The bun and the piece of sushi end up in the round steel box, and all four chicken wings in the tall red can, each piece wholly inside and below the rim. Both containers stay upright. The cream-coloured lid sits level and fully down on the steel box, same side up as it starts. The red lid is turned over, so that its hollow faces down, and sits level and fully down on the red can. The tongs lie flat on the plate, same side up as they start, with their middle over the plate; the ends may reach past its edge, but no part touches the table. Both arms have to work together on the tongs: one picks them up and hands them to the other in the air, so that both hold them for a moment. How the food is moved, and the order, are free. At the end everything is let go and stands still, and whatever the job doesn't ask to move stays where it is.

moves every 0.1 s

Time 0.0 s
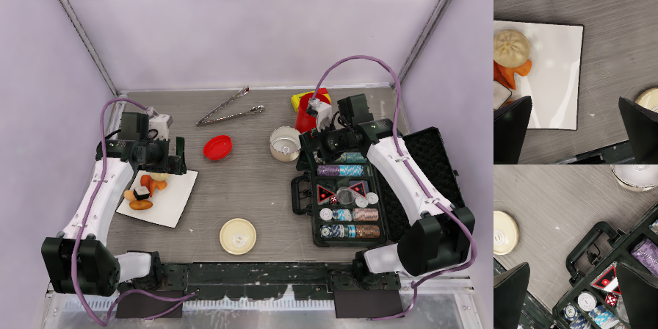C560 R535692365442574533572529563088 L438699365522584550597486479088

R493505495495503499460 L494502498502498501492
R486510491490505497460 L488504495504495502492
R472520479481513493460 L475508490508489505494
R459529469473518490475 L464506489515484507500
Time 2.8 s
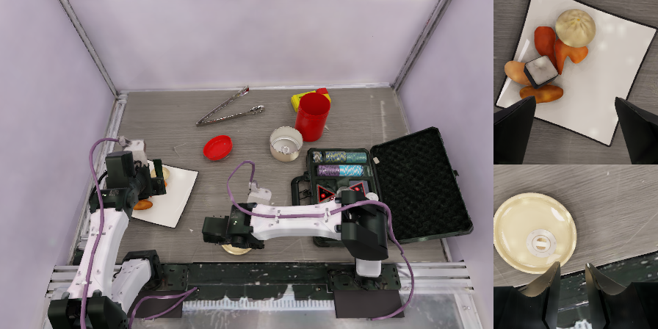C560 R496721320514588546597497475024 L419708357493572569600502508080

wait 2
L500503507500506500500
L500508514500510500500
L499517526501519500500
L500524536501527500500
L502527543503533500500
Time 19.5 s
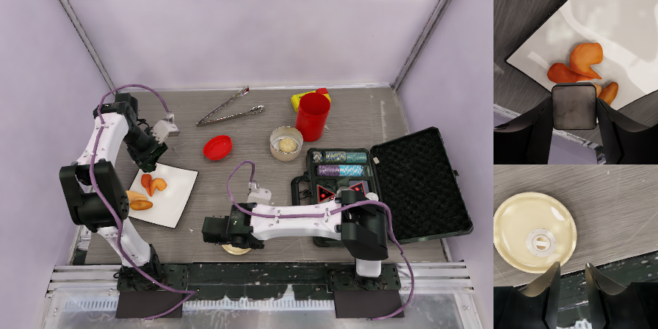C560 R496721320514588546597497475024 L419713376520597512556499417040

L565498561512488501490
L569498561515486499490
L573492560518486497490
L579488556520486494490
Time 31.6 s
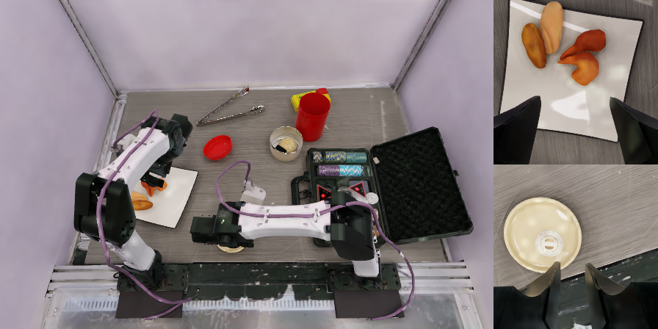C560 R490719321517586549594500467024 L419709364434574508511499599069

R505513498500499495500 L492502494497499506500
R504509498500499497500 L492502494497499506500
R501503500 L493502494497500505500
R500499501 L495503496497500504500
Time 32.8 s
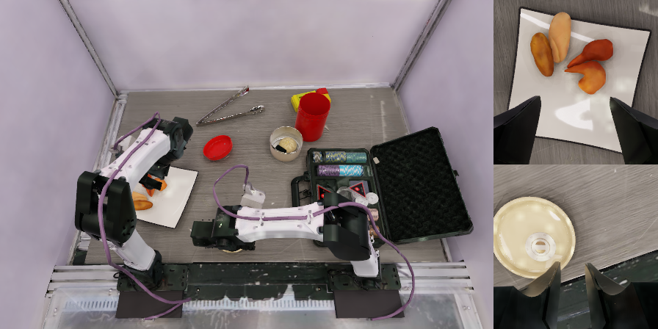C560 R492722321520585548594496467024 L416709362430571506510502600069

R500498501
R500498501
R500498501
R501509504
R503519508
R504531510
R501536511
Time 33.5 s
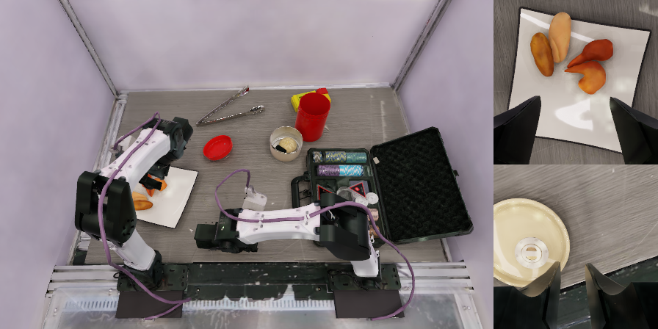C560 R494728321521585548595495468024 L416709362430571506510502600069

R497532511
R494529509
R494525506
R496524505
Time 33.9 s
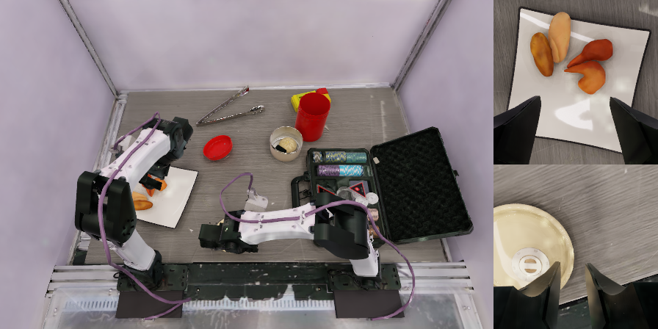C560 R493735322518586548595498468024 L416709362430571506510502600069

R498519504
R499514504
R500510504
R502509504
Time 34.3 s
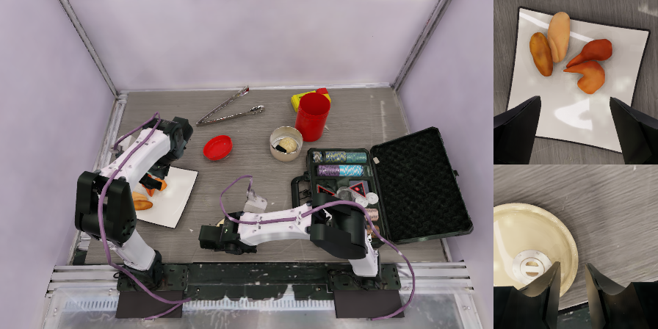C560 R492736322517586549595500468024 L416709362430571506510501600069

R503509504501500497500
R503508504501500497500
R503508503500501497500
R503505503
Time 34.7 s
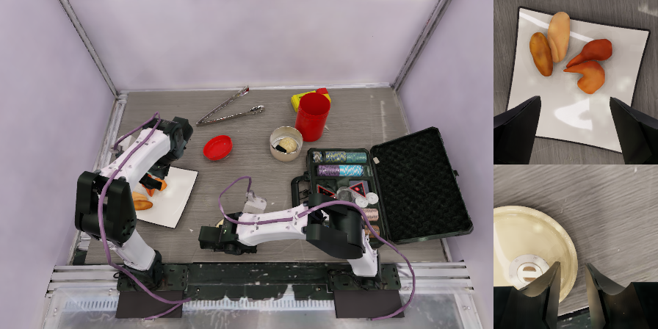C560 R493738323519585549595498468024 L417709362430571506510501600069

R502502502
hold
hold
hold
R501501500500500499476
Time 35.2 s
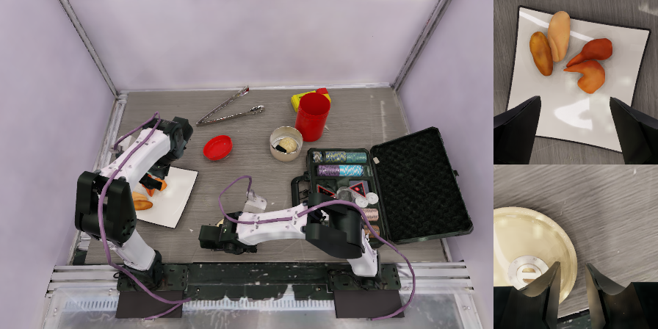C560 R493738323519585549595498468020 L417709362430571506510501600069

R501501500500500499476
R501501499500500499485
R500501498499500500495
R500501498499500500495
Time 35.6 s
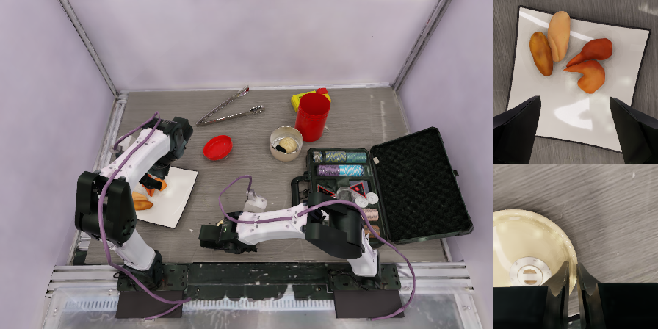C560 R493738324519585550594498467007 L417709362430571506510501600069

R500501498499500500495
R500495498
R499489498
R500481498
R500474498
R498458498
R494443499
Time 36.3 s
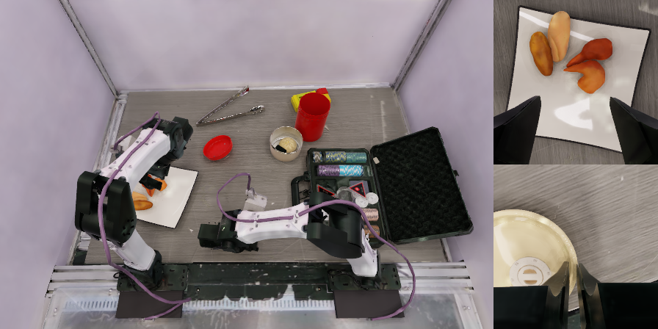C560 R494735324523584549594494467007 L417709362430571506510501600069

R493429502500500504494
R495419505500500504494
R498426521499501504494
R500437536498501503494
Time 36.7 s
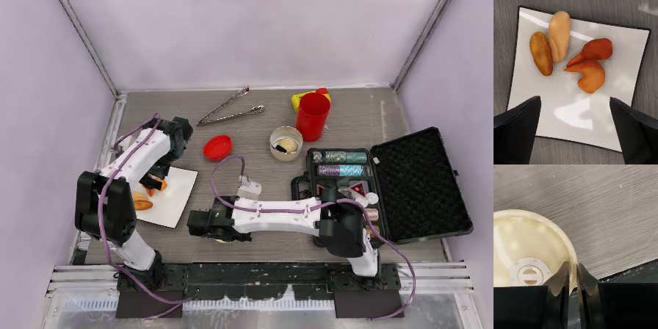C560 R490718328521585549594496466007 L417709362430571506510501600069

R504459555497502503494
R504475565496501502494
R505489568496499502494
R503496568496498502494
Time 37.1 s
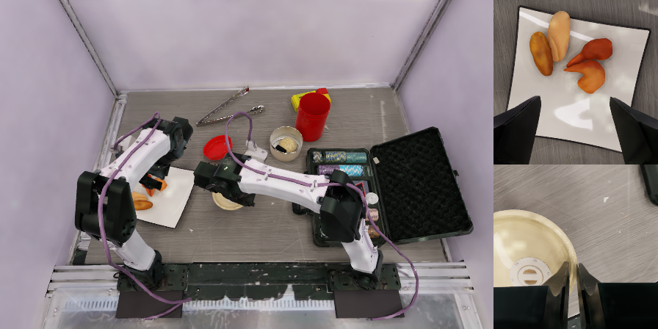C560 R494713349526586545591493460007 L417709362430571506510501600069

R505495567498496503494
R503491570500496506494
R507488571502496507494
R511488571503496507494
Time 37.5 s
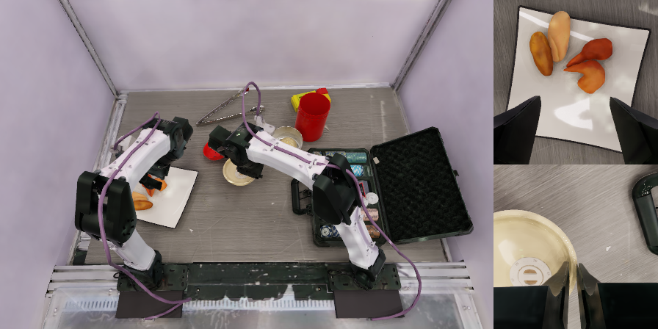C560 R501715371528587541590491458007 L417709362430571506510501600069

R516488570504496507494
R519488570504496506495
R520487566505496506494
R521486564506496506494
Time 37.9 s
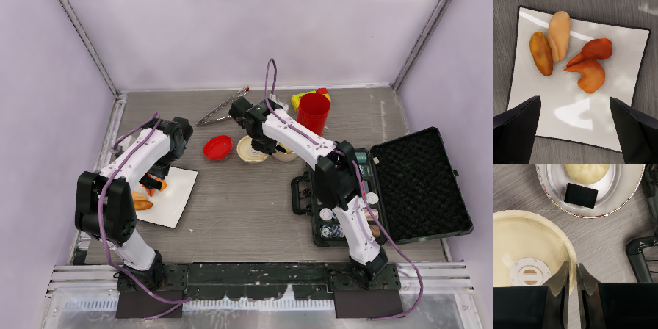C560 R512716391529587540590490457007 L417709362430571506510501600069

R516486550506495505494
R510484540507495506494
R500482529507495506494
R494482522507496506494
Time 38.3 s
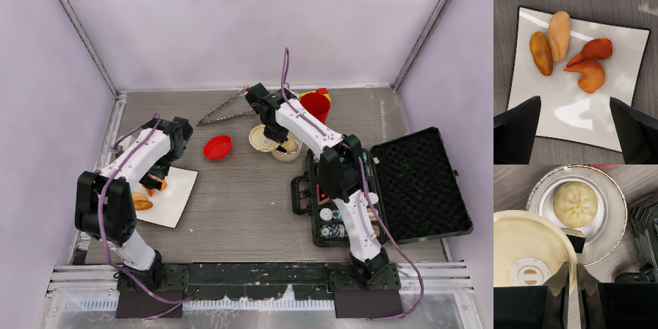C560 R521717401530587540590489457007 L417709362430571506510501600069

R488482517507496507494
R487483513507497507495
R488482511506498507495
R488482511506498507494
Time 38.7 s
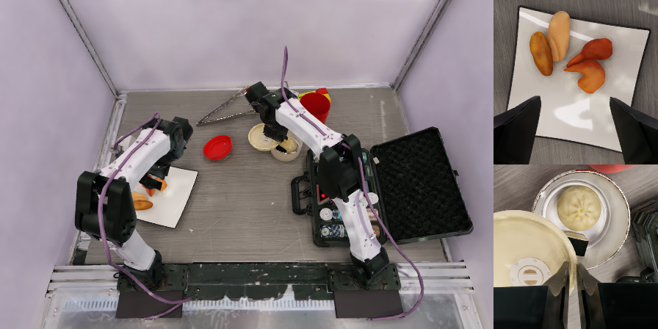C560 R521717402529587541591489459007 L417709362430571506510501600069

R489482510506499507495
R489483510506499507495
R490484509506499506495
R492486507505499505494
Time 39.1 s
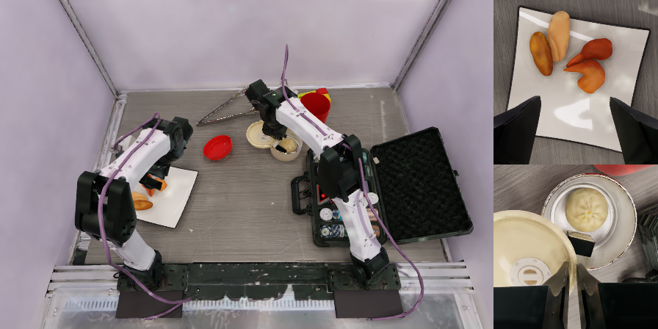C560 R519716404525587543591493460007 L417709362430571506510501600069

R495488505504500503495
R497490502503500502495
R499491501
R500493499
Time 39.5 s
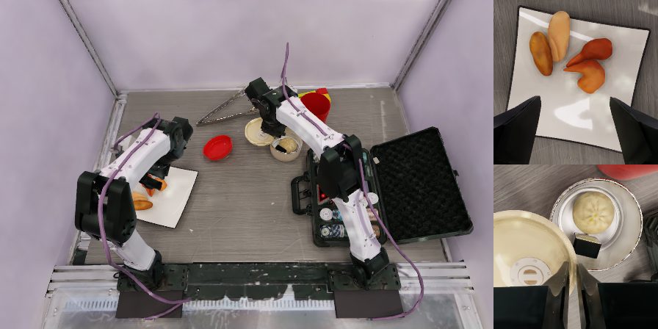C560 R518715405524586545592496460007 L417709362430571506510501600069

R501494499
R501494498
R501495498
R501497498
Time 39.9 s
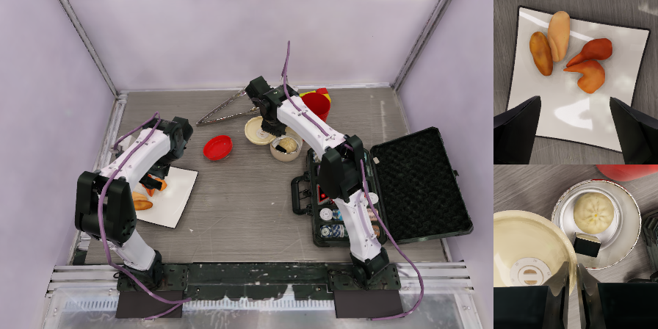C560 R518713405523586546592498460007 L417709362430571506510501600069

hold
R501504499
R501506498
R501506498
R501505499
R501505499
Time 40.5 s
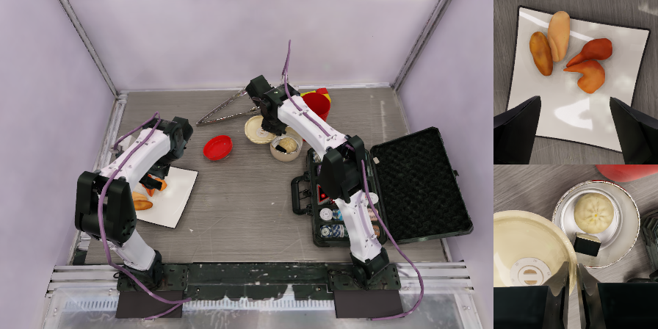C560 R518712405522585547592498460007 L417709362430571506510501600069

R506506498 L495503500499503501483
R510507498500500499495 L491506500499506502483
R523508498501500500495 L480512499499513504487
R534503501505500502495 L470517497498519506500
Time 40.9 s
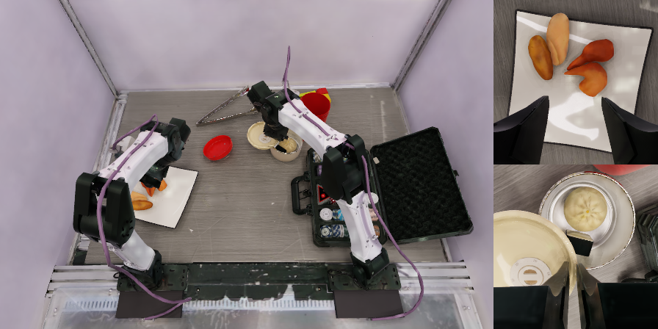C560 R521717402525587544592494460007 L414712361430571508515504599053

R544497506509500504495 L461519498499525508500
R547493510511500506495 L457519505501529509500
R536496513511498506495 L459518510501530510500
R525502513509497505495 L463516514501530510500
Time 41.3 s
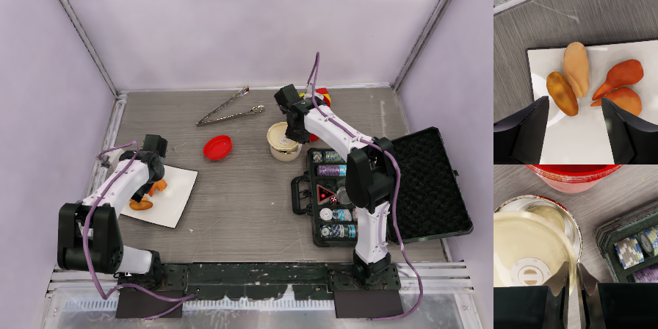C560 R538717401525584548590498457007 L401719357430569520536510593053

R510508512505496503495 L473510518502526508500
R500511509502496502495 L481508518503522506500
R496507508501497502495 L490504517504517504500
R496506506 L494503515504513503500
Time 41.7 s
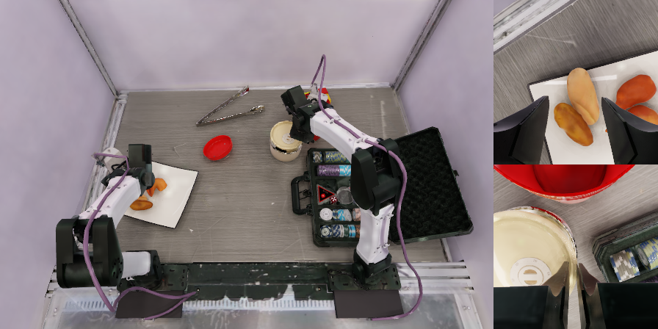C560 R540718402523583551591500459007 L394722359431566531551514585053

R498507504 L498501512504509502500
R498507503 L499500509504506501500
R498507503 L501500506504503500500
R499507503 L501501504504502500500
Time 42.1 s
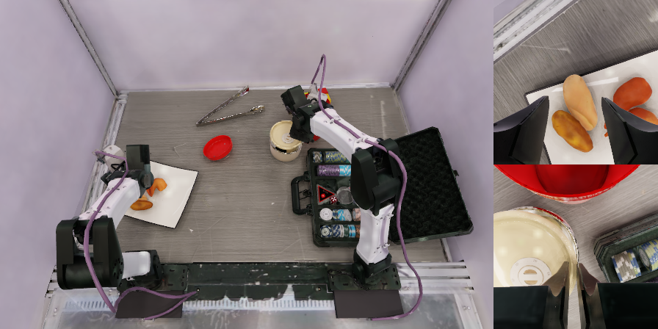C560 R539718403522583551592501460007 L394722360432565535556514582053

R499507503 L501501503504501499500
R500507502 L501501503504501499500
R500507501 L501501503503501499500
R500507500 L501500503
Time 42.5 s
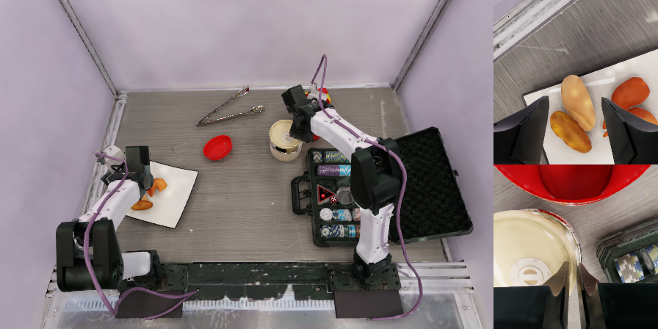C560 R539718404521583552592502460007 L394722361433564537556512582053

R500505499
R501503499
hold
hold
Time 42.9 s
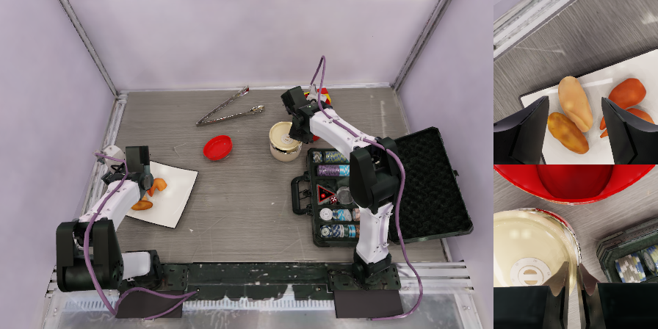C560 R539720403521584551592501461007 L394722362433564538557511582053

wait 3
R501499499 L499506498
R502498498 L499512498
R502498498 L499520498
R501497499 L499525500
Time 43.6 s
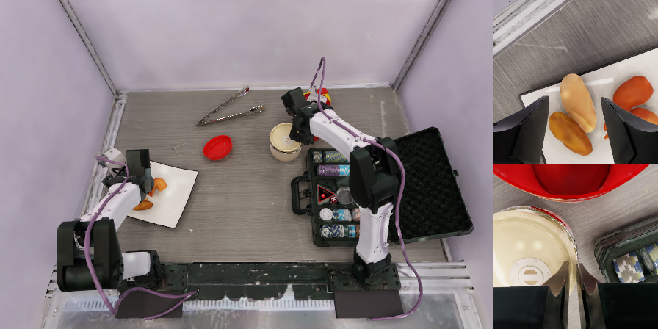C560 R539721402521584550592500460007 L394726360433564538557511582053

R500499500 L499525502
R500502500500500500495 L498523502
R500505500499500499495 L498516505
R500508499 L499512505
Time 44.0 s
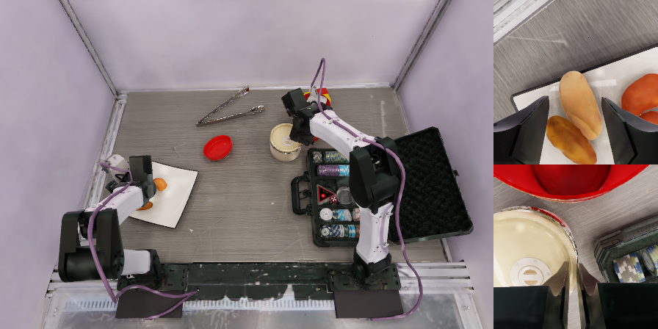C560 R540721403521584550592500460007 L394732359433564537556512582053

R500511499497500498495 L499511505
R500514499497500498495 L500510503
R501513498496500498495 L500508502
R501513498496500498495 L500505502
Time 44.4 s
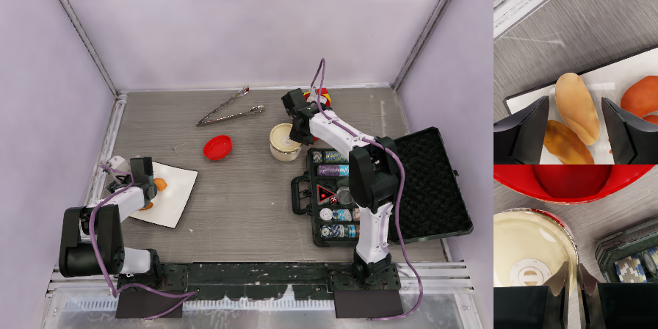C560 R539722403521584550592500460007 L394734360433564538557510582053

R501512497496500498495 L500504502
R501511497496500498495 L500504501
R500507497497500498495 L500505500
R500502497 L500504500
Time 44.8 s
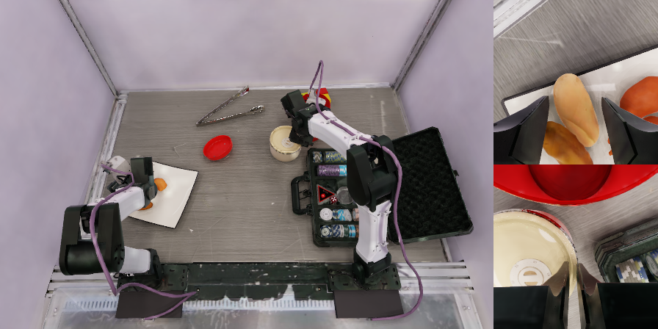C560 R540724403522585548592499460007 L394735360433564538557511582053

R500502497
R500502497
R500502498
R500501498
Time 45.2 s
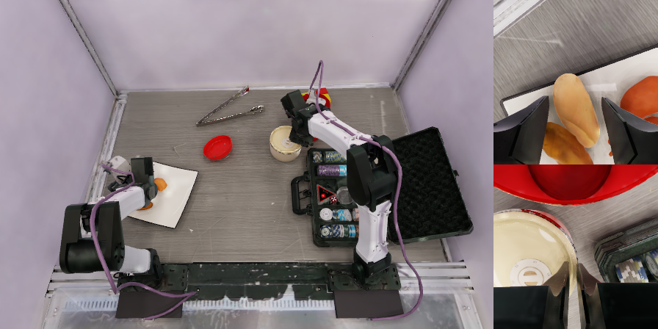C560 R540724403522585548592499460007 L394735360433564538557511582053

R500501498
R501501498
R501502498
R502501498
R502501498
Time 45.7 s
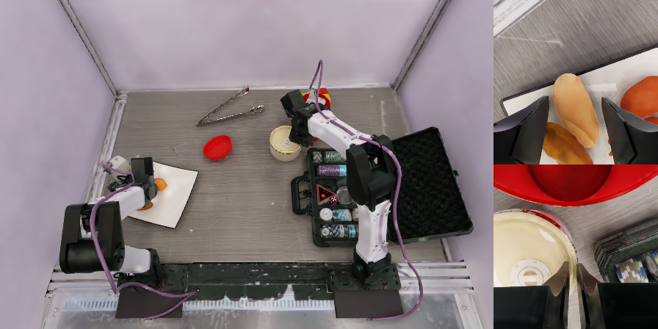C560 R540724403522585548592498460007 L394735360433564538557511582053

R502502498499500499515 L500500500500500500460
R502502498499500499515 L500500500500500500460
R501492499502500501513 L500491501500500500460
R499481503505500503500 L500482501500500500461
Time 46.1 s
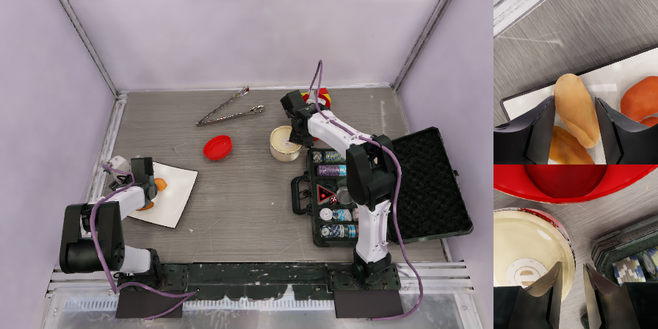C560 R540725402523585547592497460020 L394735360433564537557512582039

R499463501509500505500 L505462505500504499461
R499446499513500506500 L510443510501509497461
R502432487513500507500 L525440523503521494490
R504425478513500507500 L539449528501532491490
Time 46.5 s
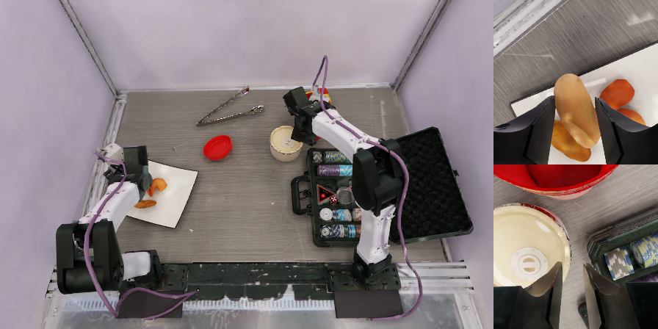C560 R541716400522584550592500460020 L396720366439564546564506577039

R495435478510497510500 L556470531499545491490
R482452480507493514500 L569481535499554491490
R454472492505486522500 L577478537504560494490
R431483501505480529500 L581468540511563495490
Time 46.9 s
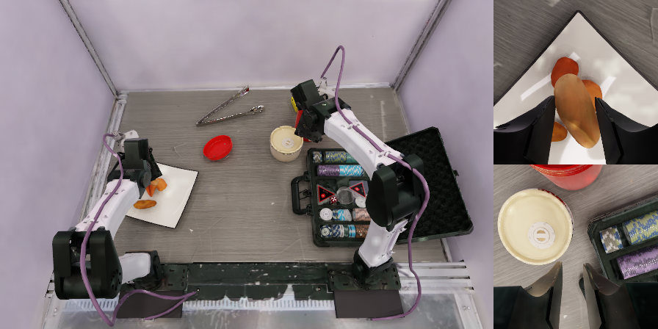C560 R538703395511583554593510465020 L413718373471571564592501540039

R411480506507473537500 L582456540518564497490
R397473510510469542500 L583447537523564498490
R391465506511464545528 L583440530528563500490
R389460501512460546528 L583436523532563501490
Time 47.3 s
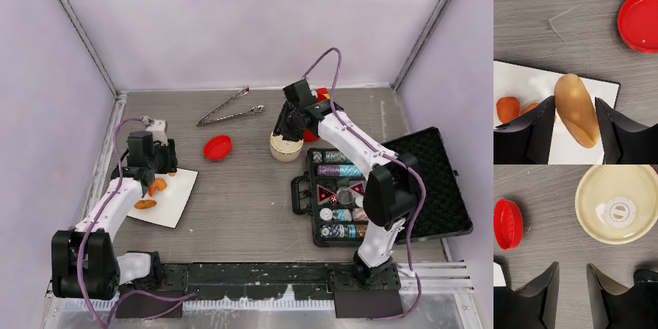C560 R515701395472580553590541486037 L434711381514563577599497485039

R392450490513455546521 L581432514536562501490
R396440481516452547500 L579428506538561502490
R411436473517453544500 L573426500539556501490
R424434469518455540500 L567427494539552501490
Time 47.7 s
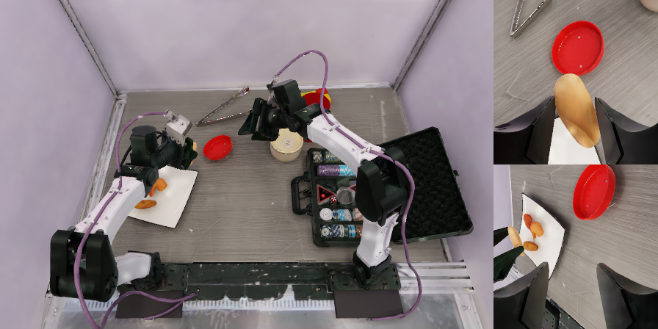C560 R489693391429560538569570517048 L453699382554544572578507438039

R444440470517462533500 L554437491535542500490
R459448473516468527500 L542446489530533499490
R471455479514476522500 L531455490524524499490
R478459483514481518500 L525460491519519498490
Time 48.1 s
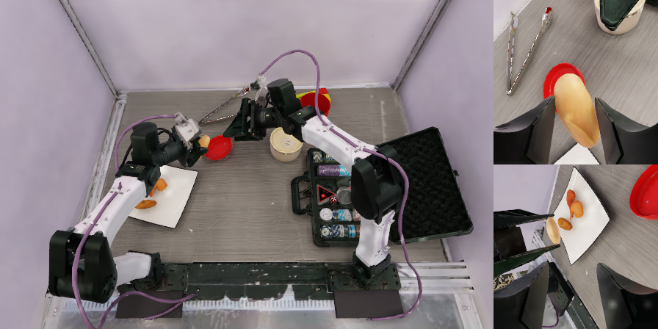C560 R479686385412543522548581534048 L463691380572531562558522421039

R484464488513486515500 L518467493514513498490
R487469491512489512500 L514471495511510498490
R490472493511491510500 L512472496510507498490
R491475494510492509500 L511473497509506498490
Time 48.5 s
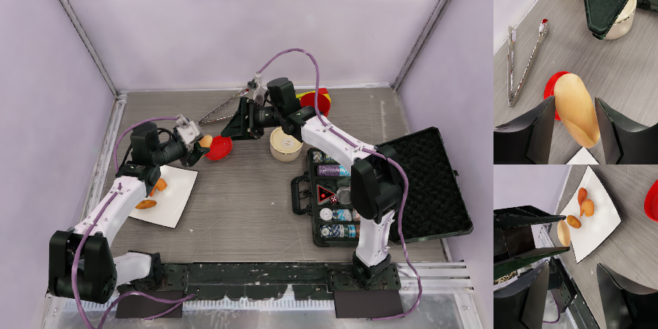C560 R478684383410539519543582538048 L465689380575529559553525419039

R491475494510493509500 L510474497508506498490
R491476495510493509500 L510474497508505498490
R492477496509494508500 L508477497507505498490
R494481497508495506500 L506485497505503498490
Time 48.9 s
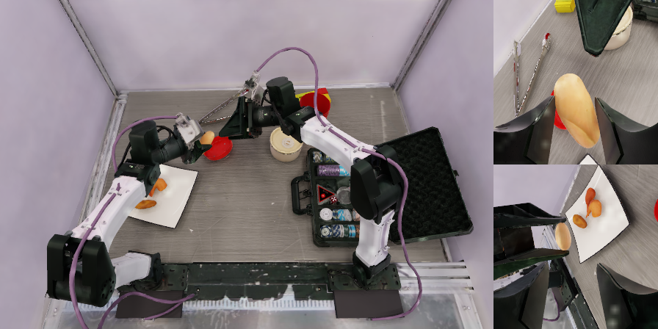C560 R476682382407534516537582543048 L467683379578524558550530419039

R497484499506497505500 L502495498
R499488500504499503500 L501502500
R500491501503500502500 L500504500
R501494501 L499505500
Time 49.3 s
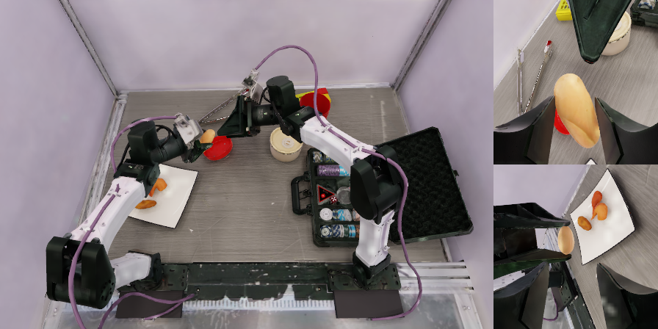C560 R475679382406530515534582547048 L468681379579522557550531419039

R501495501 L499505500
R502496500 L499505500
R502496500 L499505500
R502496500 L499505500
R502496500 L499505500
R501496500 L499505500
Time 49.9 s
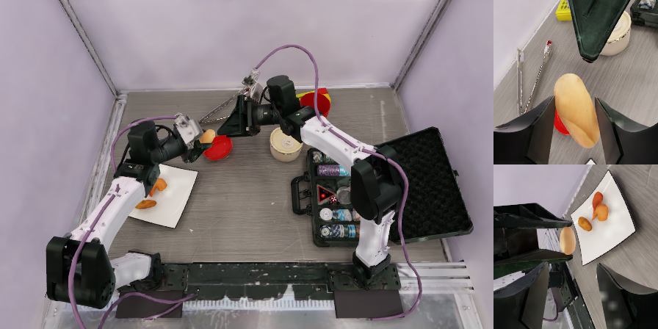C560 R475679382406530515533581548048 L468681379579522557550531419039

R501498500 L499505500
L499505500
L499504500
R501502501 L499504500
R501502501 L499504501
R500502501 L499503501
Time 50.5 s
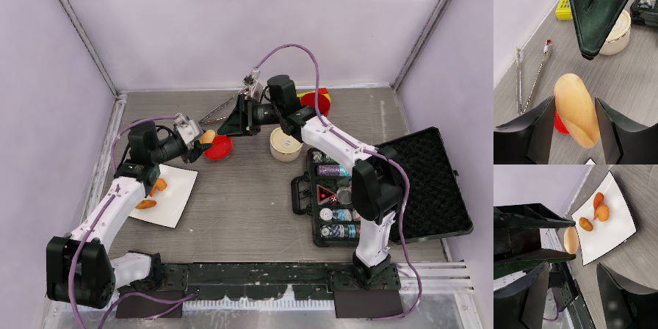C560 R475678382406530515533581548048 L468682379579522557550531419039

R500502501 L499503500
R500501501 L500502500
hold
hold
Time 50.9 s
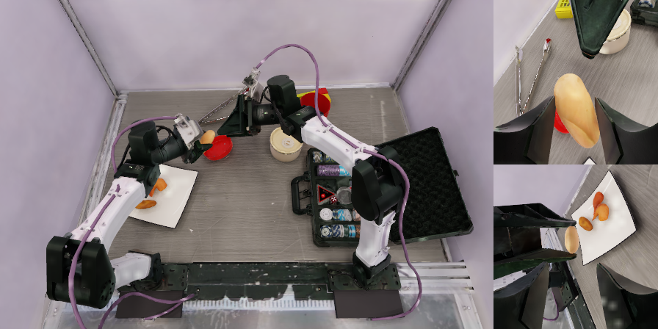C560 R475678382406530515534581548048 L467682379579522557550531419039

hold
R492504501
R484507500501502500500
R473512499
R465516498501502501500
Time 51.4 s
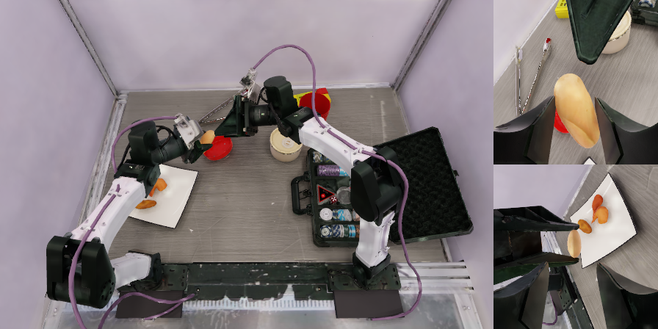C560 R472678381406530517534580549048 L467683379579522557550530419039

R467519500
R472521504499502501500
R480519507498503501500
R483515507498503501500
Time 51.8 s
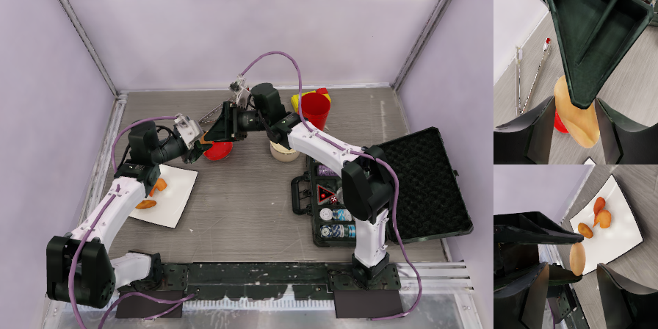C560 R465682380406530517535579550048 L467683379579522557550530419039

R487511506498502502500
R489510504
R491510504
R493511504
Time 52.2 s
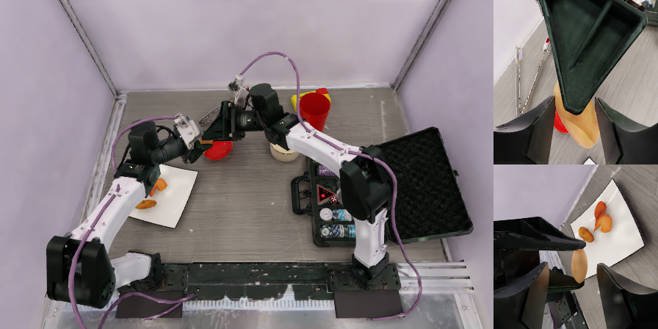C560 R464681380406529519534579550048 L467683379579522557550530419039

R493512503
R493513503
R494512502498500500460
R495507501498500500460
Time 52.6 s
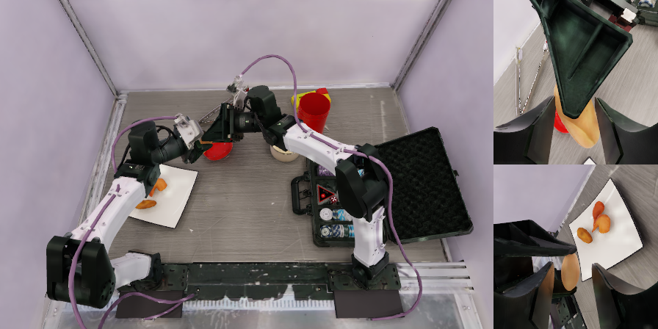C560 R463684381406529518534581548027 L467683379579523557550530419039

R497501500500500500463
R500500502500501500485 L500498500
R500500501500501500485 L501498500501501500514
R500500501500500500485 L501498500501501500514
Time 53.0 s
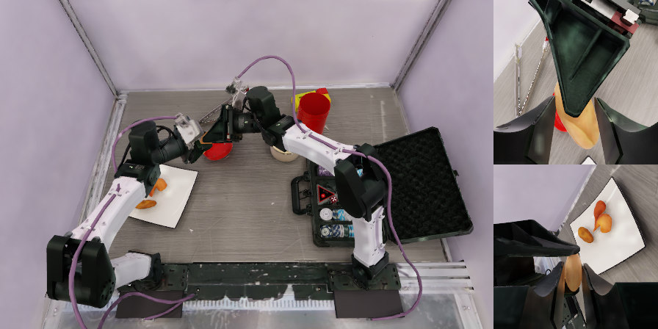C560 R462684381406529518534581548016 L467683379578523558551530419044

R510496504501501499490 L495493494500501500514
R519492507 L488488489
R539491522506508494490 L480489485494495499500
R557491536511515490490 L473489483490490498500
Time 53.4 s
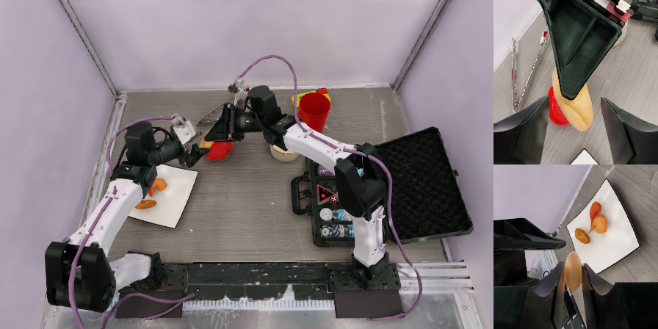C560 R465686384407531521538580547016 L464683377578525558552527419051

R578489548517521484490 L472504488480481496500
R590487550521524480490 L473521495470473495500
R598491542520525475490 L471537500462464494500
R601500535517524471490 L467546501459457494500
